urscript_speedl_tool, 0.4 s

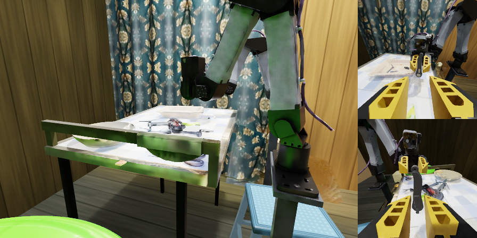R 110 86 831, -42 2 -91, -91 4 42, 20. L 81 54 754, 27 1 96, 96 -11 -26, 34. Camera 227, 0 24 97, 100 0 0

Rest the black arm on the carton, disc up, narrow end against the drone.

speedl(in_tool([0.000, 0.000, 0.000, 0.00, 0.00, 0.01]), a=5) # right
rq_move(255) # right
speedl(in_tool([0.014, 0.006, 0.047, -0.09, 0.00, 0.03]), a=5) # left
rq_move(163) # left
